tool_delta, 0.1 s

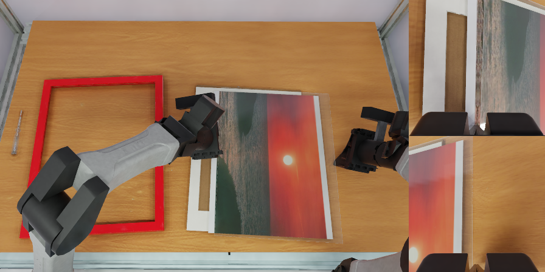R 358 821 283, -28 84 46, 94 34 -5, 0. L 42 818 304, 36 86 36, 93 -38 -4, 0. Camera 843, 1 92 40, 100 -2 0

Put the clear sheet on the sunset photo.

R497493506504498501500 L495504506498497499500
